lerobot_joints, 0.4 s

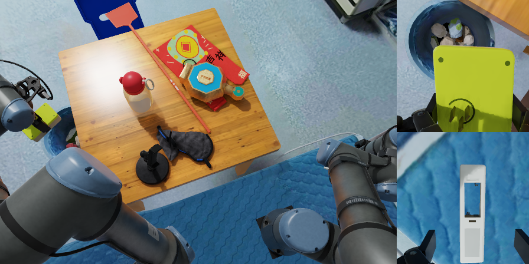R joints -135 -78 -146 -47 90 85, 118 -549 55, 0 1 -100, -77 64 0, 87. L joints -64 -115 -92 -63 90 86, 623 412 121, 0 0 -100, -87 -49 0, 74. Camera 79 28 1046, 33 -12 -94, -35 -94 0
{"right_j1.pos": -134.5, "right_j2.pos": -77.9, "right_j3.pos": -145.6, "right_j4.pos": -46.7, "right_j5.pos": 89.9, "right_j6.pos": 84.7, "right_grip.pos": 99, "left_j1.pos": -63.8, "left_j2.pos": -115.1, "left_j3.pos": -91.5, "left_j4.pos": -63.3, "left_j5.pos": 90.0, "left_j6.pos": 86.2, "left_grip.pos": 85}

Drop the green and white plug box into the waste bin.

{"right_j1.pos": -134.5, "right_j2.pos": -77.9, "right_j3.pos": -145.6, "right_j4.pos": -46.7, "right_j5.pos": 89.9, "right_j6.pos": 84.7, "right_grip.pos": 100, "left_j1.pos": -67.1, "left_j2.pos": -131.3, "left_j3.pos": -86.5, "left_j4.pos": -52.1, "left_j5.pos": 90.0, "left_j6.pos": 69.5, "left_grip.pos": 39}
